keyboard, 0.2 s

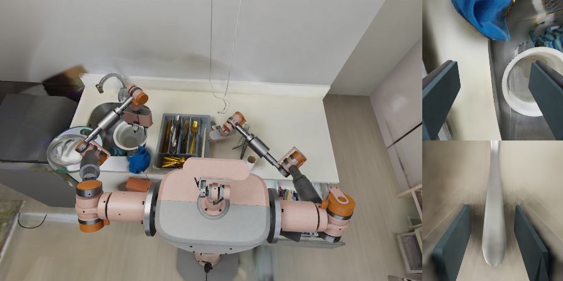R 69 1273 730, -11 94 33, 96 0 29, 31. L -360 1164 704, -7 98 -16, -98 -4 19, 51. Camera 1293, 2 87 49, 100 -2 0

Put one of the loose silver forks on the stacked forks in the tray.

R> a1 r1 x31 L> x1
